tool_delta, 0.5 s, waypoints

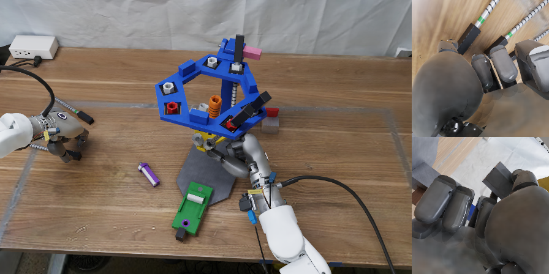R 12 687 525, -92 6 38, -38 -1 -92, 31, tips -31 -146 235, -29 -189 237, -7 -141 131, 15 -145 126, 32 -144 124. L -352 821 588, -23 97 7, 28 0 96, 36, tips -51 138 238, -49 182 238, -18 134 146, 1 139 144, 16 150 121. Camera 853, 0 79 61, 100 -1 0

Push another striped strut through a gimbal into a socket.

R500500500499499500469t500501500i500501500l500500500 L496498523501499499499t500500500i500500500
